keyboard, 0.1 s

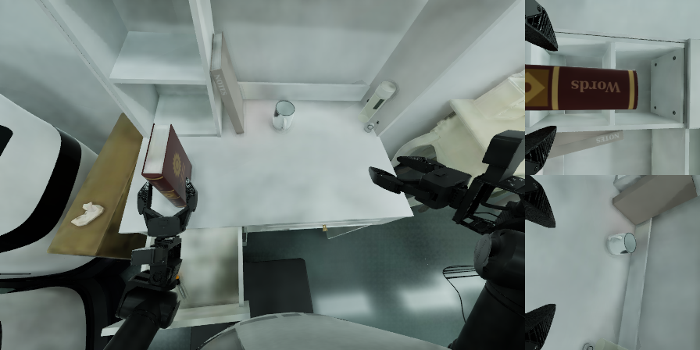R 350 396 250, -30 58 76, 93 1 36, 92. L -224 491 233, -8 -30 95, 100 0 8, 92. Camera 621, 8 89 45, 100 -8 0

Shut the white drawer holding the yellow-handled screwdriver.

L> d1 r2 s6 k1 x1
